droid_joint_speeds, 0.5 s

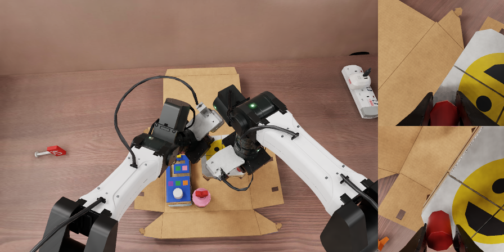R joints 30 107 96 -79 1 -94, 304 -82 162, 0 -2 -100, 85 52 -1, 21. L joints -27 100 67 -16 22 23, 388 -2 148, 40 -59 -70, -83 -56 0, 21. Camera 10 55 898, 49 -1 -87, -4 -100 -1

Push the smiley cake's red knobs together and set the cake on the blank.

[0.00, -0.01, -0.02, 0.01, -0.01, 0.00, 1.00, 0.00, 0.00, 0.01, -0.01, -0.01, -0.01, 1.00]
